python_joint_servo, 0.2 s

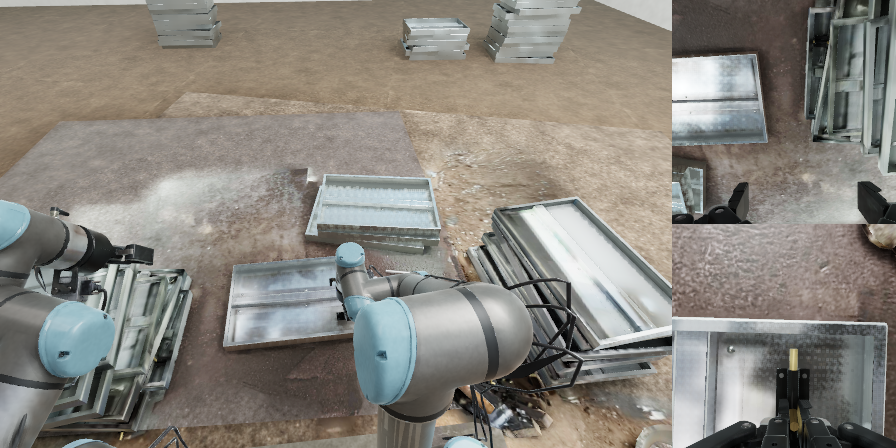R joints 97 -74 124 -140 -90 -86, 451 -116 35, 1 0 -100, -100 -6 -1, 10. L joints 72 -126 110 -102 -82 -16, 376 363 449, 49 -1 -87, -1 100 -1, 88. Camera -71 -48 1001, 69 -4 -72, -6 -100 0
right.servo_j([1.696, -1.290, 2.163, -2.449, -1.576, -1.499])
right.gripper.move(0.010)
left.servo_j([1.257, -2.196, 1.919, -1.781, -1.427, -0.287])
left.gripper.move(0.088)

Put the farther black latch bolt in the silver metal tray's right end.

right.servo_j([1.695, -1.265, 2.168, -2.476, -1.575, -1.499])
right.gripper.move(0.005)
